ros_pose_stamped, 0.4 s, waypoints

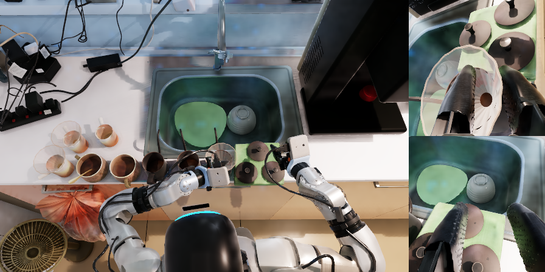R 287 -253 159, 87 11 -48, 12 -99 -1, 39. L 262 -87 109, 33 -81 -48, -87 -7 -48, 21. Camera 11 -5 862, 44 -4 -90, -14 -99 -3
right_pose: {position: {x: 0.2873, y: -0.2526, z: 0.1590}, orientation: {x: -0.858, y: -0.047, z: -0.510, w: 0.036}}
right_gripper: {position: 0.0389}
left_pose: {position: {x: 0.2617, y: -0.0875, z: 0.1091}, orientation: {x: 0.548, y: -0.664, z: 0.486, w: 0.150}}
left_gripper: {position: 0.0212}

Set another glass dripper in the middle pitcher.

right_pose: {position: {x: 0.2872, y: -0.2525, z: 0.1589}, orientation: {x: -0.858, y: -0.047, z: -0.510, w: 0.036}}
right_gripper: {position: 0.0393}
left_pose: {position: {x: 0.2536, y: -0.0446, z: 0.1351}, orientation: {x: 0.566, y: -0.649, z: 0.489, w: 0.138}}
left_gripper: {position: 0.0225}
